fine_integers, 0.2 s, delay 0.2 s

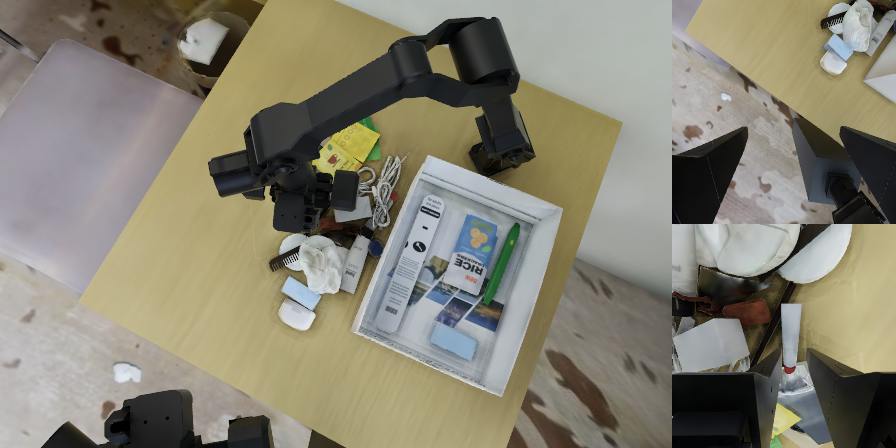R 276 -116 33, -10 -2 -99, 96 26 -11, 23. L 235 239 223, 13 -20 -97, -83 -56 0, 86. Camera 140 68 774, 9 -21 -97, -91 -41 0
27551,-11591,3278,-18585,-24407,1200,2257,23494,23899,22264,26530,-14149,3226,8583

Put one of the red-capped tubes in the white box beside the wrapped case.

27364,-11682,1693,-18564,-24413,1279,1455,23497,23898,22266,26528,-14147,3226,8600
